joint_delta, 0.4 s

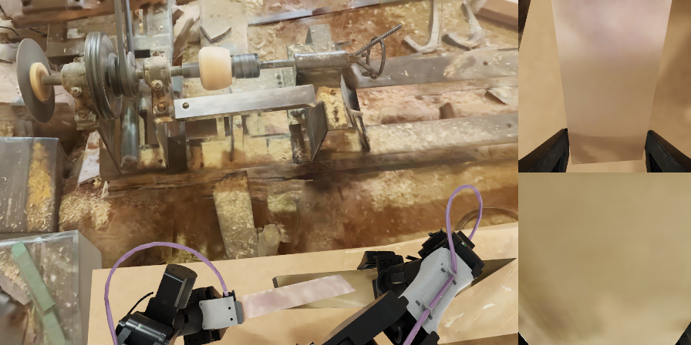R joints -56 101 67 -77 -13 31, 152 -306 107, -2 43 -90, -100 0 2, 75. L joints -26 51 21 -38 27 52, 126 -3 84, 9 -55 -83, -99 -13 -3, 50. Camera 80 -78 1011, 36 -3 -93, -7 -100 0

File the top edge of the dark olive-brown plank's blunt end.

R500500500500500500459 L687503441487568668496
